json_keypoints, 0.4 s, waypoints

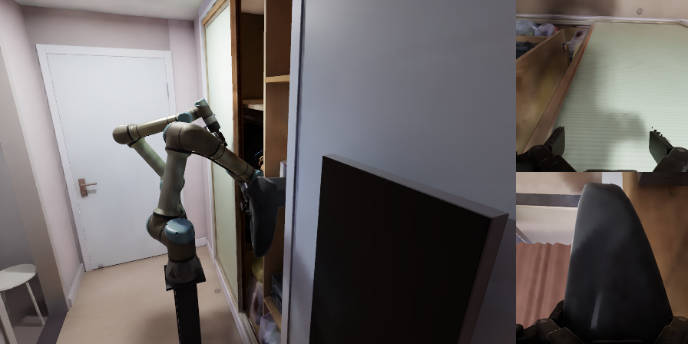R 397 -195 1156, -1 -91 -42, 100 0 -3, 87. L 370 363 1417, 46 -1 -89, -1 100 -1, 88. Camera -60 -1345 1765, 35 89 -29, 93 -36 0
{"right": {"points": [398.2, -85.9, 1205.6, 343.4, -195.2, 1157.3, 450.7, -194.8, 1153.9]}, "left": {"points": [314.1, 364.4, 1522.9, 369.1, 417.2, 1415.8, 370.3, 309.7, 1417.3]}}

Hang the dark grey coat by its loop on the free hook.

{"right": {"points": [397.9, -91.1, 1204.0, 343.0, -200.3, 1155.6, 450.3, -199.9, 1152.1]}}
